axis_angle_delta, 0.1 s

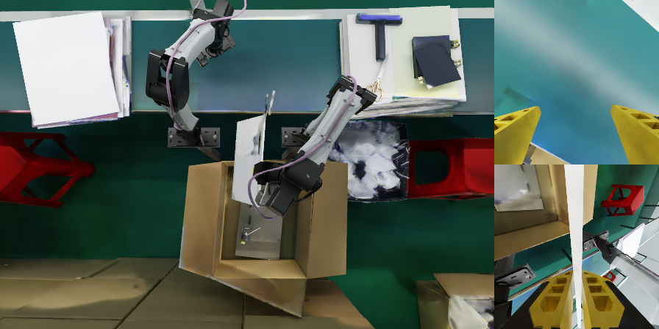R -147 -29 217, 18 52 -83, 6 84 54, 8. L 313 138 84, 19 15 -97, 59 -81 -1, 94. Camera -192 -11 1021, 8 2 -100, 0 -100 -2

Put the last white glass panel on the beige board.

right position: -10.2 -1.7 -2.5; rotation: -0.31 0.95 0.02 3.6; gripper: 0.0
left position: 0.0 0.0 0.0; gripper: 9.4
